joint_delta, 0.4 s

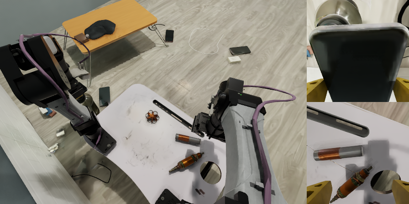R joints 21 87 69 -67 0 -1, 260 -132 378, 7 2 -100, 36 -93 0, 64. L joints 69 83 52 -63 -7 68, 56 436 323, -14 -2 -99, 1 -100 1, 70. Camera 0 -101 914, 38 32 -87, 65 -76 0

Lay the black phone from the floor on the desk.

R500500500500500500501 L166502519471521285460
